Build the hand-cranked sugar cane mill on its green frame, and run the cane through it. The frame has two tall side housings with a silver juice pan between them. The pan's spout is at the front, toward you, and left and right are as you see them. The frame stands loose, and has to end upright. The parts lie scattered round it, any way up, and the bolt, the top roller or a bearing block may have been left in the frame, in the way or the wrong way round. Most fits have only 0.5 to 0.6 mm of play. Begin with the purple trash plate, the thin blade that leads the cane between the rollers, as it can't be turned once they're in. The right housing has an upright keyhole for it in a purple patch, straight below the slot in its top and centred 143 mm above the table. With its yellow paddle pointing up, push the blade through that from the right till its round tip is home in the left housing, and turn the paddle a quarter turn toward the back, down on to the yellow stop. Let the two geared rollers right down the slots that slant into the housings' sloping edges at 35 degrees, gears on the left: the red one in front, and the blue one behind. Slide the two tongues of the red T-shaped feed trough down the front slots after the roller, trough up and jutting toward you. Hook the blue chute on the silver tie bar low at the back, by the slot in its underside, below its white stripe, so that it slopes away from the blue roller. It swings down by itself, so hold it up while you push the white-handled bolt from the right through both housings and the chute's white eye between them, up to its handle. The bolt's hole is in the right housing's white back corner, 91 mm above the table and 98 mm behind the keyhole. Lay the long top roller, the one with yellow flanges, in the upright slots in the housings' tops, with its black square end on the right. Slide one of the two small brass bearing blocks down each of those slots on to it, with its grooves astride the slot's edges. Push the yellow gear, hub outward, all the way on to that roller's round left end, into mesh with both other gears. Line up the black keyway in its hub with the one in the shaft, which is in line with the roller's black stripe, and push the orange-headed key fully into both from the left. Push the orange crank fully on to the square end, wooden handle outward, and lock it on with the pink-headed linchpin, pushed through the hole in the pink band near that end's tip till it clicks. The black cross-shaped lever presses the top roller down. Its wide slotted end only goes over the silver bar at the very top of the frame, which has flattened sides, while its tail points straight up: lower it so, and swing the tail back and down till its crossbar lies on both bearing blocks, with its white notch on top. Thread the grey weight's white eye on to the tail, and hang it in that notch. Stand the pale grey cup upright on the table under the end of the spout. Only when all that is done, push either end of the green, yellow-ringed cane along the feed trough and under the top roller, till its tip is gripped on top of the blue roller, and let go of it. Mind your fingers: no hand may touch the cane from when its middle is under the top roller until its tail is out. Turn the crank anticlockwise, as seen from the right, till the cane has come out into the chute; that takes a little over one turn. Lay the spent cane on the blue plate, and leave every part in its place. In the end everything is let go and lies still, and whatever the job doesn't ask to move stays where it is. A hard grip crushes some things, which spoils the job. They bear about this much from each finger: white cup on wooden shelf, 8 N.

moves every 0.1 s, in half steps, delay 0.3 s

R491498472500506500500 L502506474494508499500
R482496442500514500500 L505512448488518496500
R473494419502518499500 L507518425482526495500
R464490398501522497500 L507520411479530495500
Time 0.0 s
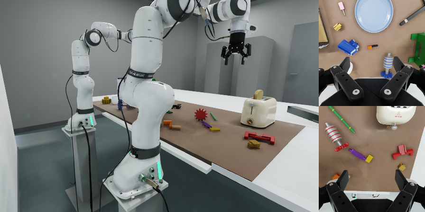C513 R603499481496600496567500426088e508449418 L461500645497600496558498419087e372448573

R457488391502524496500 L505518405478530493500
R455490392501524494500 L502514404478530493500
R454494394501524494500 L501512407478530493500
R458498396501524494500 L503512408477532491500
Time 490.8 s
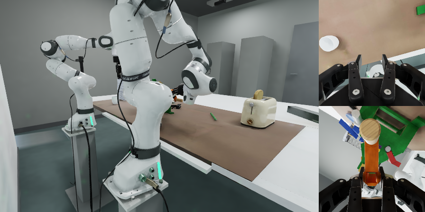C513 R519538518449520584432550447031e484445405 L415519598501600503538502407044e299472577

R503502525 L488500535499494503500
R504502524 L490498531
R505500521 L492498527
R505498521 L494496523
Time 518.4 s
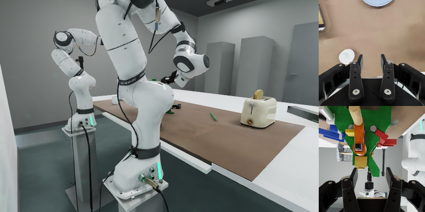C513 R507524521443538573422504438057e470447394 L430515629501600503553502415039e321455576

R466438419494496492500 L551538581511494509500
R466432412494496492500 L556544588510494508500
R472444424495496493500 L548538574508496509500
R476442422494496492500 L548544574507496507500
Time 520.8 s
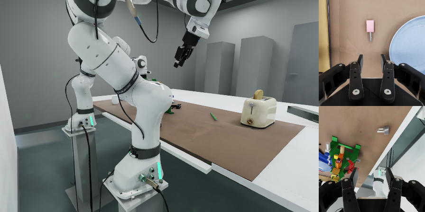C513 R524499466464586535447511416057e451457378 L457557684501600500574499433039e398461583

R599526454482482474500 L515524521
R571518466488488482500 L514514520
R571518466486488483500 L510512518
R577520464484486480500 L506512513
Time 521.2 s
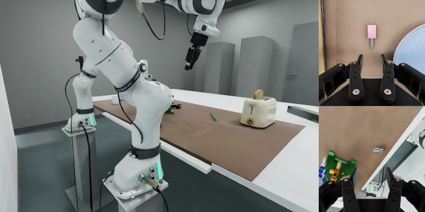C513 R538504459474594521457508410057e456454382 L459567687500600499576499435039e404466587

R585522461483484475500 L503510508
R571518469486488480500 L502506503
R563516471486490483500
R554514473487490485500
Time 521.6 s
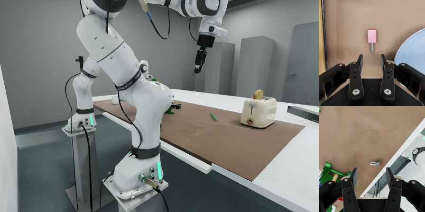C513 R548508454483598513463506407057e459452384 L460568689500600501575500434039e405467587

R550512473488490486500 L498496497
R545510477491492487500 L498496497
R540508477492492488500 L498496497
R534508479493494490500 L498496497
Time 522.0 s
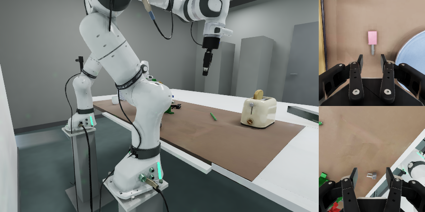C513 R556510452490599507467503406057e461451386 L461569690500600501575501433039e406468588

R531508481492494491500 L498496497
R528508481492494491500 L499496496
R526510482493494493500 L499496496
R526510482494494492500 L499496496
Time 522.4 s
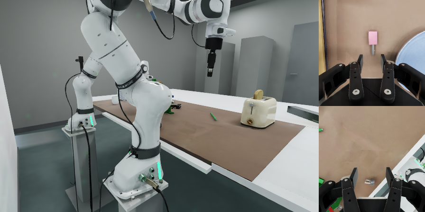C513 R561511449495600503470502405057e462450387 L461569690500600501575501433039e406468588

R522508482495496493500 L499498496
R517506486497498495500 L499498496
R513506487 L499498496
R510506486 L499498496
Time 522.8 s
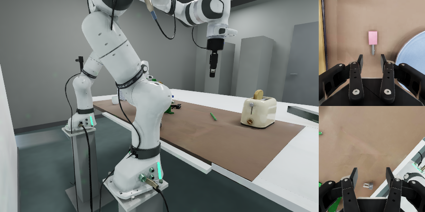C513 R564512449498600501472500404057e463450387 L461569690500600501575501433039e406468588

R508504487 L498500497
R508504487 L497500495
R508504490 L497502495
R504504492 L497502495
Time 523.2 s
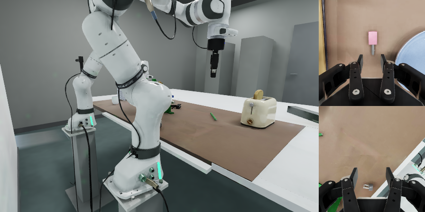C513 R565512448498600501472500404057e463450388 L461569690500600501575501433039e406468588

R502504496 L498502497
hold
hold
hold
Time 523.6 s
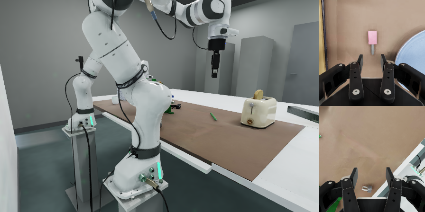C513 R566513447499600499472499404057e463450388 L461569690500600501575500433039e406468588

hold
Le478490518
Le453482534
L497498502e433476551
L495492503e420474557
L493490505
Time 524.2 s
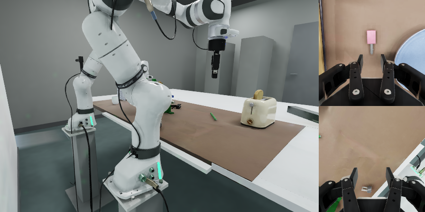C513 R566513447499600499473499404057e463450388 L461569689501600500574500433039e406468588

L494496502
L496508501
L502516499
L506514498
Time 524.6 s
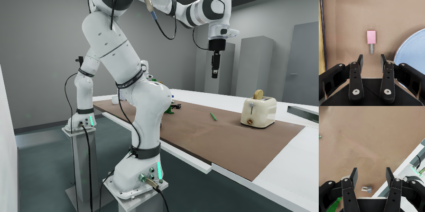C513 R566513447499600499472499404057e463450388 L461567689502600500574499433039e395464595

L504508502
L501504509
L498502511
L498502511
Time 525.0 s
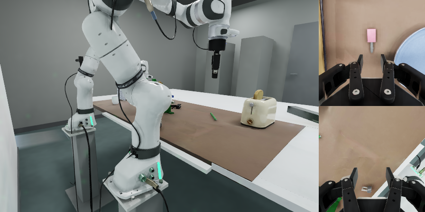C513 R566513447499600499472499404057e463450388 L460568688501600501575500433039e394463595

L500502510
L503502508
L506500505
L505500504
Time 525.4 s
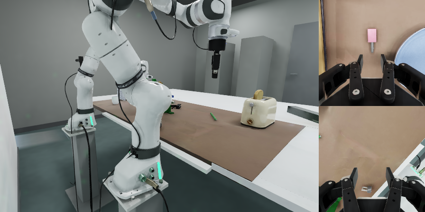C513 R566513447499600499472499404057e463450388 L460569688500600501575500434039e394463596

L504500502
hold
hold
hold
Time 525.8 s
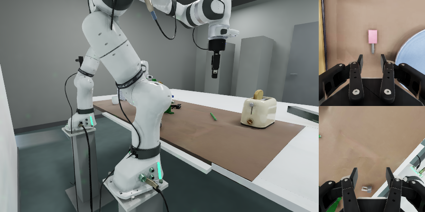C513 R566513447499600500473499404057e463450388 L460569689500600501575501434039e394464596

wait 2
L499522496
L499540496498498501500
L499544496
L501550497
L502546499
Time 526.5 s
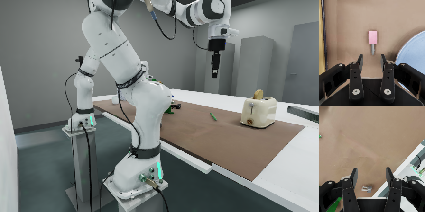C513 R566513447499600500473500404057e463450387 L460570689500600501575501434039e395464597

L503542498
L502530496
L503526493499496496500
L503522493499496496500
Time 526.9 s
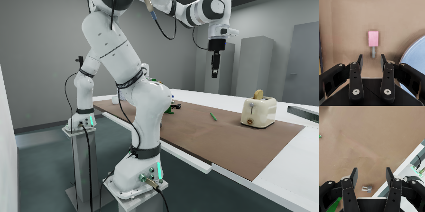C513 R566513447499600500473500404057e463450387 L460576689498600501575502434039e397466598

L503520493498496494500
L503522493498496494500
L503524493498496494500
L504522492498496494500
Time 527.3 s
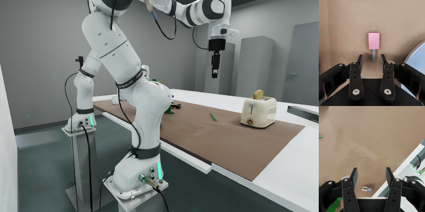C513 R566513447499600500473500404057e463450387 L460580690498600501575502433039e398468599

L506518491500496493500
L506510491500496493500
L505506489498496494500
L505504489498496494500
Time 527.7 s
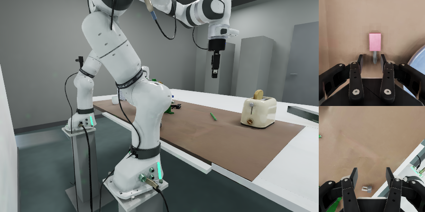C513 R566513447499600500473500404057e463450387 L460583690497600501575502434039e398469600

L505502489498496494500
L505502489498496494500
L503500491
L500498493
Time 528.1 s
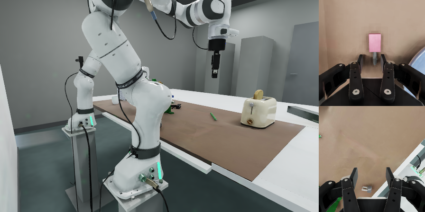C513 R566513447499600500473500404057e463450387 L460584690498600501575502434039e399469600

L500496493
L498496494
L498496494500502500460
L498496494500502500460
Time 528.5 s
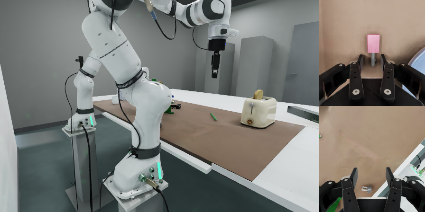C513 R566513447499600500473499404057e463450387 L461584690500600500576500435039e399469600

L499496496500502500463
L499500496500502500479
L500500500500502500492
L501500502500502500492
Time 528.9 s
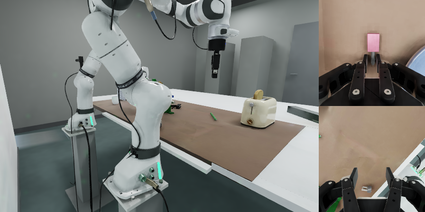C513 R566513447499600500473499404057e463450387 L461584689500600500576500435021e398469600

L501500502500502500492
hold
hold
hold
hold
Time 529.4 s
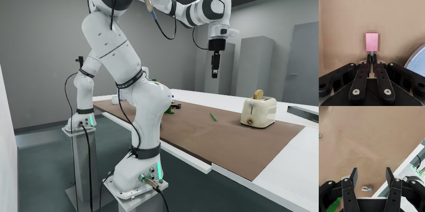C513 R566513447499600500473499404057e463450387 L461584689500600500576500435007e398468599

L499482503
L499466503
L499434503
L498406501
L496418501
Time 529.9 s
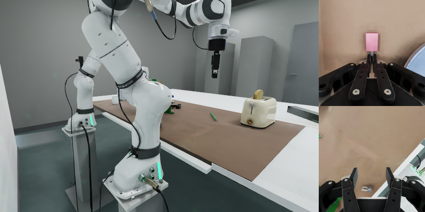C513 R566513447499600500473499404057e463450387 L461584689501600500576500435007e398468599

L494442502
L491472504
L491494504500500507492
L493500507500500507492
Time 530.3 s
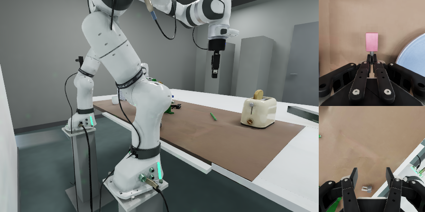C513 R566513447499600500473499404057e463450387 L462573689503600500576498435007e395465597

L496500508502500506492
L498500511
L498502511
L500504507
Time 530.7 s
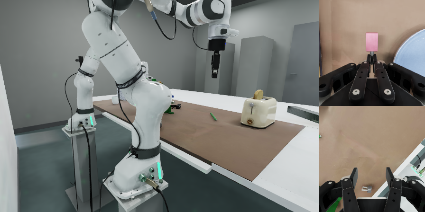C513 R566513447499600500473499404057e463450387 L461571688502600499576498434007e394464596

L502506506
L502504503
hold
hold
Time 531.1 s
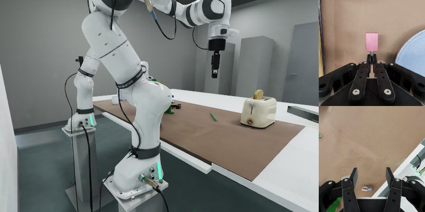C513 R566513447499600500472499404057e463450387 L460571689500600500575500434007e395464597

hold
hold
hold
R475488517505502507483 L500486471501508494492
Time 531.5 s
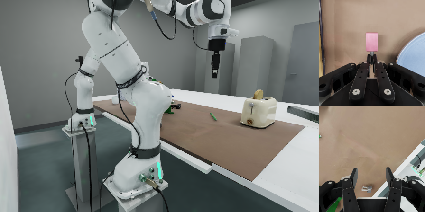C513 R566513447499600500473499404057e463450387 L461571689500600500576500435007e395465597

R453476534510506515483 L501472446500514490492
R434466553515510521483 L502458421501522484492
R448466545512508518500 L498460426501520484492
R448460548512508518500 L494454417502524482492
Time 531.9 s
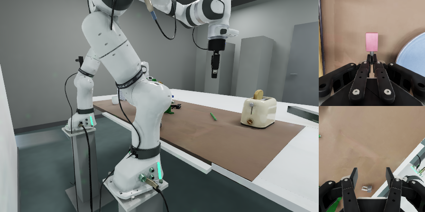C513 R565513447499600500472499404057e463450387 L461571689500600500576500435007e395465597

R443460554515510521500 L491452409501526480492
R432456564517510525500 L494450400501528477492
R449464550512508518500 L494462417501524480492
R447462551514508517500 L496460413500524478492
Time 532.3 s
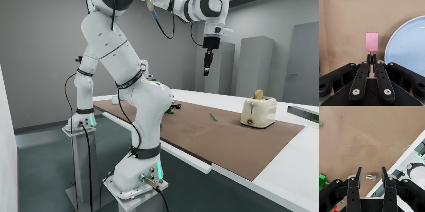C513 R557510452491599505468502405040e463450386 L463567682503600501571498430007e391460592

R444460556516510520500 L498458409500526478492
R432454564519510524500 L501454400500528476492
R448462548512508518500 L503464416499522477492
R446460549512508518500 L502460411500522476492
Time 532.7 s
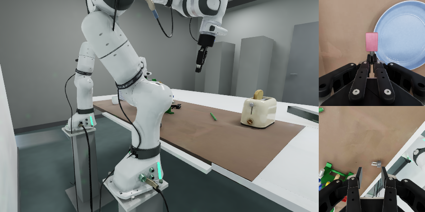C513 R547505460480597513463505407040e463450386 L462560671509600500562495422007e383454585

R441458555515508521500 L500458408499524474492
R432454564517510525500 L501454400499526474492
R449462550514508517500 L500462415499520477492
R446460549514508517500 L499458413500522476492
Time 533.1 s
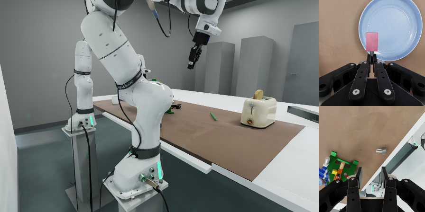C513 R539501467472594520458507410040e463450385 L463555661515599499553491416007e376450579

R440458554515510519500 L501456410499524474492
R428454561517510525500 L501454400501526473492
R445464547512508518500 L499462418500520476492
R445466547515508519500 L499460413500522476492
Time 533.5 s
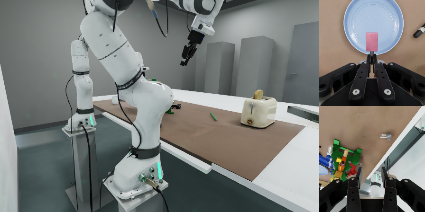C513 R531496474464589528453508412040e462451384 L463550651521598497544488411007e369448573

R441464552516510520500 L499458411502524474492
R430460560519512524500 L501454402501526473492
R444470546514508517500 L499462418501520477492
R442472547514510517500 L498460416500520476492
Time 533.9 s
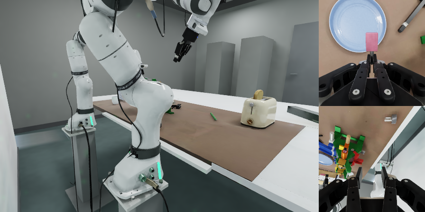C513 R522491481457583535448509415040e461451383 L464544641528596494535485407007e361446568

R441468552516512520500 L498458412502522474492
R434462562520514522500 L498454402501526473492
R449472550516512516500 L498464419501522477492
R447472551516512516500 L496460416500522476492
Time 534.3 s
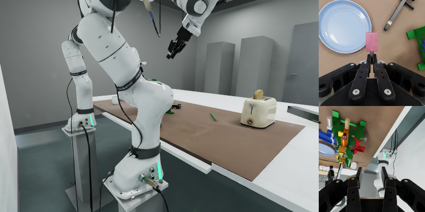C513 R513486487450576541444508418040e460452382 L465539631533594492524483405007e354446563

R444468556518514519500 L495458411500524476492
R437462563520514522500 L497454400499526474492
R451472548516512516500 L495462419500520478492
R451470548516512516500 L492460414500522478492
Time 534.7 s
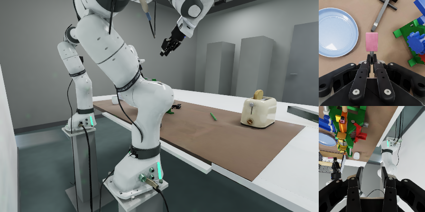C513 R505482494445568548439507421040e458454380 L466533621539591488514482403007e346446560

R446466552518514519500 L492458411499524477492
R437460560520516522500 L494454400499528474492
R452470547515512519500 L492464418500522478492
R451474546514512517500 L490462415500522478492
